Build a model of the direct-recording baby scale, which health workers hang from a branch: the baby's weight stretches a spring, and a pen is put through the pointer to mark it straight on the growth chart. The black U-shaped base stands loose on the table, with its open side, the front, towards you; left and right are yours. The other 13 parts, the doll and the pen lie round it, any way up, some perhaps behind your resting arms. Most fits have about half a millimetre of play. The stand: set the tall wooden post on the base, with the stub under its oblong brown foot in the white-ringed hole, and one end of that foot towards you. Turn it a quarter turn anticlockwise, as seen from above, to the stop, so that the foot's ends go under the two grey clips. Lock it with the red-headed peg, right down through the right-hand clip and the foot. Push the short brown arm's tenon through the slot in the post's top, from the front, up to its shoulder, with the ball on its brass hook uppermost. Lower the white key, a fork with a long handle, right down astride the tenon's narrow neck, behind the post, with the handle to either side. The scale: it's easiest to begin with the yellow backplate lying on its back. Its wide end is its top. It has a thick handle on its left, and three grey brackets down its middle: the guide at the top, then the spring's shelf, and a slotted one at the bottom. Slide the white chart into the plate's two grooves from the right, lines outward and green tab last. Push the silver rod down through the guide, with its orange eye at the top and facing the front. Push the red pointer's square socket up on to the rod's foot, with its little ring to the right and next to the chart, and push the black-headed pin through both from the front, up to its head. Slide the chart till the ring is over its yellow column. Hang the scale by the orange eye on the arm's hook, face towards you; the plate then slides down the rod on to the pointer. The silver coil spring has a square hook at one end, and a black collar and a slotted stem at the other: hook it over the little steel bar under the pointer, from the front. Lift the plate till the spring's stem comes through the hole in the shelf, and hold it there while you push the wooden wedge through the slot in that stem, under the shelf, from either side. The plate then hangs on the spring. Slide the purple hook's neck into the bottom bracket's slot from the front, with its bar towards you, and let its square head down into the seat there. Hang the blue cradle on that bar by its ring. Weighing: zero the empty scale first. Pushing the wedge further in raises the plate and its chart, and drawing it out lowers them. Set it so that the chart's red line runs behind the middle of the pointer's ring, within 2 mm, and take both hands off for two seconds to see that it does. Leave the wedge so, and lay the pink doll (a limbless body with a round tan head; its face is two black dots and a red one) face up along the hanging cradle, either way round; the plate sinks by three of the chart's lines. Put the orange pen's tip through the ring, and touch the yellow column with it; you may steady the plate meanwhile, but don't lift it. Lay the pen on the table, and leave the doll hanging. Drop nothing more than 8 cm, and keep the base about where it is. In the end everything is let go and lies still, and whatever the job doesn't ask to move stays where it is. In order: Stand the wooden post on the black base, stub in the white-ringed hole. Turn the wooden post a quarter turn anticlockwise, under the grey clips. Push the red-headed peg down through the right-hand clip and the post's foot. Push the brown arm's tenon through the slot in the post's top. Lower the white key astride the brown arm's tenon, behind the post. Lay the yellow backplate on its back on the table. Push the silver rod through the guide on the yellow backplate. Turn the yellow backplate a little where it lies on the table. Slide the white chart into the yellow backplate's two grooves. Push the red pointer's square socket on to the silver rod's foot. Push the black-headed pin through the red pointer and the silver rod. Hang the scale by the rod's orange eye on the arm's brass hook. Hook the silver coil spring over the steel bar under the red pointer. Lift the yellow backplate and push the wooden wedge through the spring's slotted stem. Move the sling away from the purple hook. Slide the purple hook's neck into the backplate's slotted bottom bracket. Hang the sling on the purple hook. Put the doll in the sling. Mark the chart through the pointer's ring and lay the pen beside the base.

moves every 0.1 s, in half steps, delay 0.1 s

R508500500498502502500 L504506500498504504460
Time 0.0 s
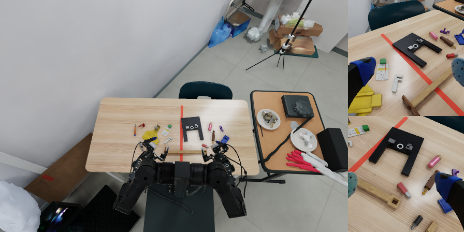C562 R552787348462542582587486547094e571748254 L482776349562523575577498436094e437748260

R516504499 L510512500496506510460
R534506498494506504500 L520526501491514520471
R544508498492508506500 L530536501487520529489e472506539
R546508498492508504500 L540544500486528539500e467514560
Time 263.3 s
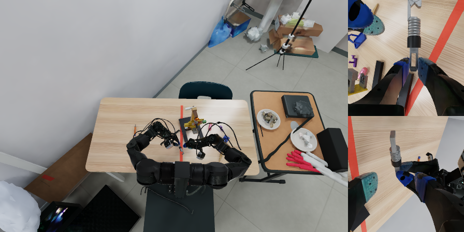C562 R516794346421561496440421484045e586746306 L507803353568566467426557463010e443749328

R490510504500500500487
R484518507502498502487
R482518507502498502493
R490512504
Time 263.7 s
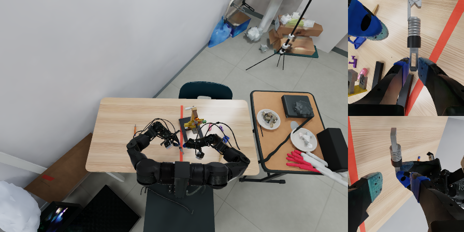C562 R513797347420560497441421484032e584747307 L507803352568566467426557463010e443749328

R490510502
R488510501
R488510499
R488512499e495500512
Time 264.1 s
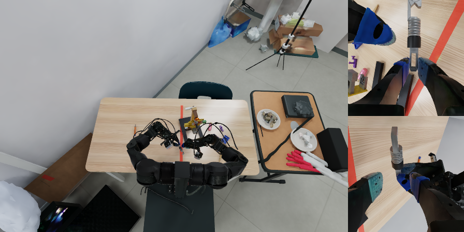C562 R512798347420560497441421483032e583748308 L507803352568566467426557463010e443749328

R488512499e495500512
R488508499
R492504500
R498502500
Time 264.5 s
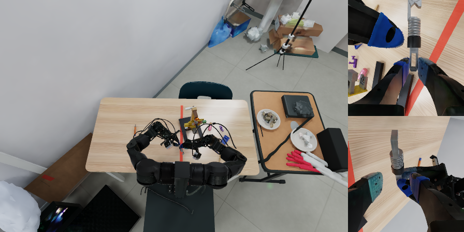C562 R510800347420560497441421483032e582748310 L507803352568566467426557463010e443749328

hold
hold
R494504498500498498495
R488508497502498498495
R486510497
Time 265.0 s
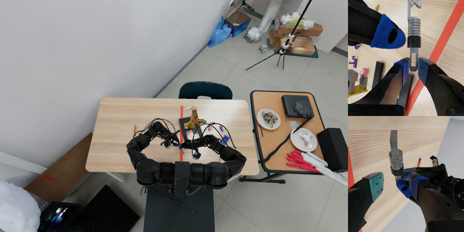C562 R509800347420560497441421482028e582749310 L507803352568566467426557463010e443749328

R492508496
R498504496498500500472
R500504498498500500472
R500502496498500500485
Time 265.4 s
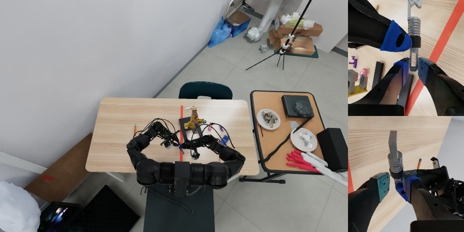C562 R508801347421561497441422482015e581749310 L507803352567566467426557463010e443749328

R500502498500500500486
R498502498500500500486
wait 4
L500500500500500500514
L500500500500500500514
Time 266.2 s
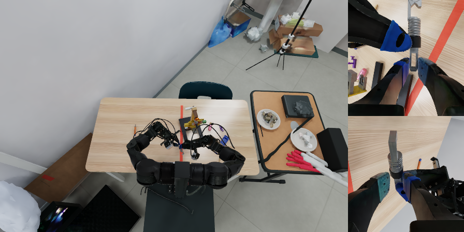C562 R508801347420561497441421482015e581749310 L507804352567566467426557463012e443749328

L500500500500500500511
hold
hold
hold
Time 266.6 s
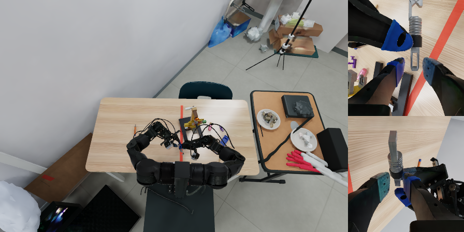C562 R508801347420560497441421482015e581749310 L507804352567566467426557463022e443749328

hold
L492494504
L486488507
L471472515
L457460524
R504498502496504504490 L466442536497480486500
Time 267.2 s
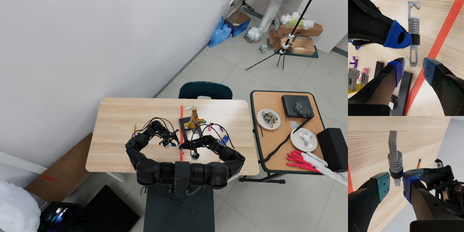C562 R508801347420560497441421482015e581750310 L502799354567566466426557464022e440747326

R506498504492510506490 L480430537493462470500
R510496506485522513490 L486430535488452462500
R517492511481532519490 L489436531486450461500
R523490519473542525490 L493446524488456466500
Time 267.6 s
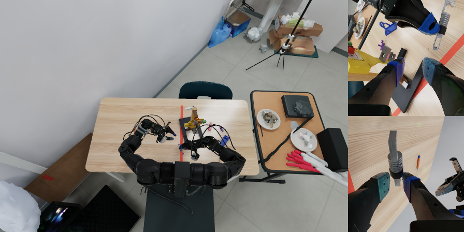C562 R509800347415553502447415498015e582750307 L500783362590542487459569440022e433747321

R527488523469548531490 L493456518491464472500
R531488523467554533490 L497464514493472478500
R531490521465554534490 L497472512493478482500e483494481
R531490521465554534490 L496478510495482486500e483490487
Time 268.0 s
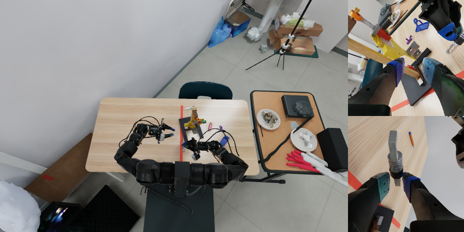C562 R514797352409532527479410538015e584751298 L500774366597523507489570429022e429748313

R531488525467554533490 L494488506498486492500
R531488523465554532490 L496488504498490494500
R529484521465554534490 L496494504498492496500
R529486519468554535490 L498498502
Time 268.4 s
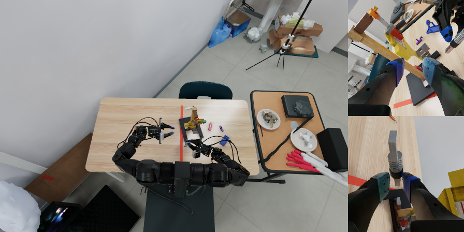C562 R520795356417522551515420559015e584752291 L499772367597519513496569428022e428747312

R529486519468554535490
R527486519465552534490 L496502500
R525482519468552535490 L496502502
R527482519468554535490 L496502502e494488506
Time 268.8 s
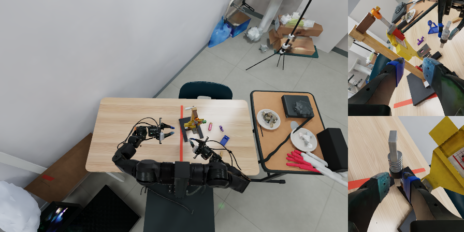C562 R527792360440521577561449561015e583754282 L499772367597518514497569428022e428747312

R527482519468554535490 Le494488506
R525482519468552535490e472516463
R527482519468552535490e467520467
R525482517471548531490
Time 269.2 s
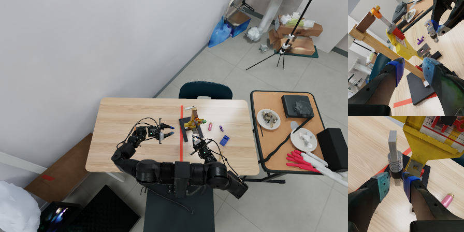C562 R531791364463529588587477544015e579756277 L499772366597518514497569427022e427746312

R521484515477540527490
R513488517485528521490
R507492524489520513490
R501494528494510506490
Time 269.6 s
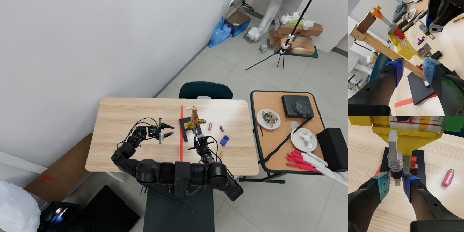C562 R534790367478538590596495526015e574759276 L499772367597519514497569428022e427746312

R495492532
R499500524
R499502516
R498502508
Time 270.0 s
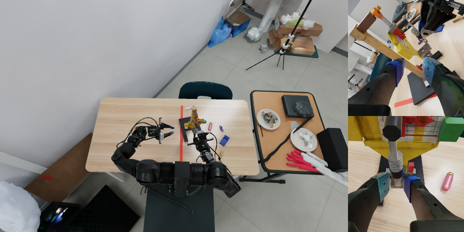C562 R534788372479537591597495524015e573761279 L499772367597519514497569428022e427746312

Le496492506
Le496492506
hold
hold
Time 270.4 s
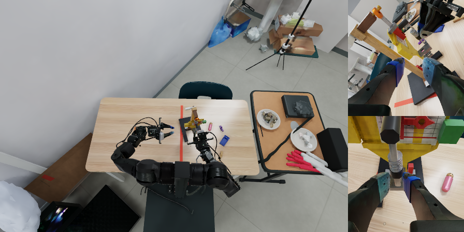C562 R534788372480537591597495524015e572761280 L499772367597518514497569428022e427745313

hold
R498502504
R496502508
R496502510
R496502510
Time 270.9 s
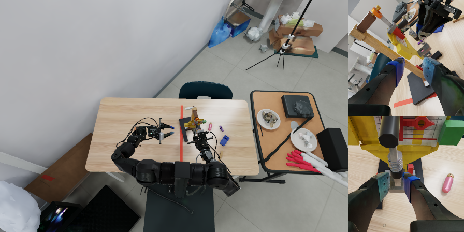C562 R534788374480537591597496523015e572762281 L499772367597519514497569428022e427745313

R497502512
R495502512
R495502512
R495502512
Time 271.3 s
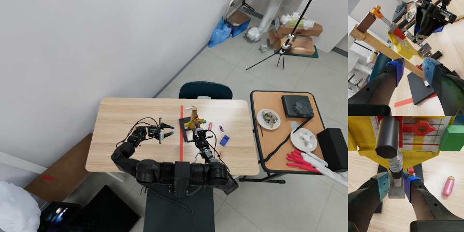C562 R533788376480537591597496523015e571763283 L499772367597519514497569428022e427745313

R495502512
R495502512
R496502506
hold
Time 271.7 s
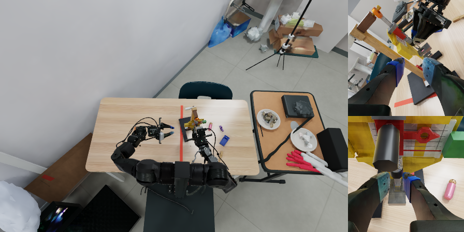C562 R533788379480537591597496523015e570763285 L499772367597519514497569428022e427745313

hold
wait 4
R500504498
R500508498
R500510498
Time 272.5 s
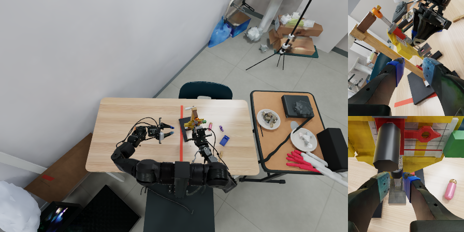C562 R532789378480537591597496523015e569763285 L499772367597519514497569428022e427745313

R500508498
R500506498
R498504498
hold
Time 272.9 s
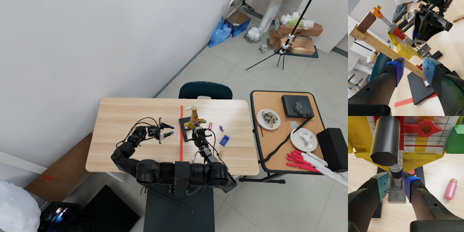C562 R532790378480537591597496523015e569764285 L499772367597519514497569428022e427745313

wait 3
R500502498500500500514
R502502498500500500512
R500502498500500500509
R500498500
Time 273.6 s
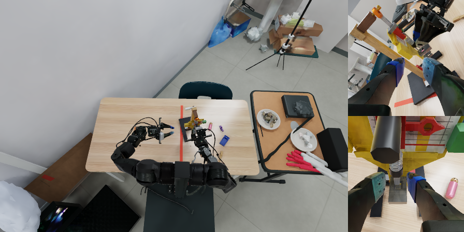C562 R532790378480537591597496524026e569764285 L499772367597519514497569428022e427745313

hold
hold
R511492473500502500500
R522486447498504500500
R527482435
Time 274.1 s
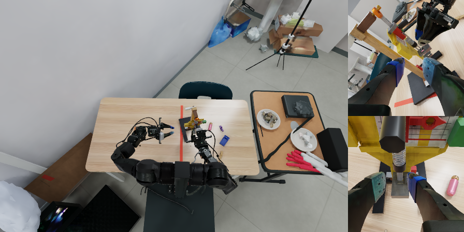C562 R533790372480538590597496524026e571762281 L499772367597519514497569428022e427745313

R540498452496510500521
R552520464492518502521
R561532467490522500511
R539520480494514498500
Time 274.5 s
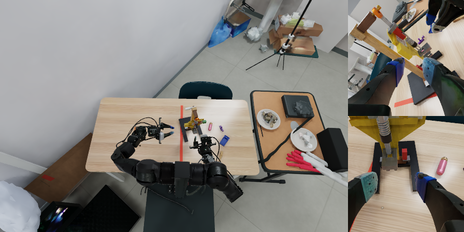C562 R542793363489543589599498513047e574758272 L499772367597519514497569428022e427745313

R539520480494512500500
R551526474492516500500
R562538465488520499500
R541522480494514500500e491496478
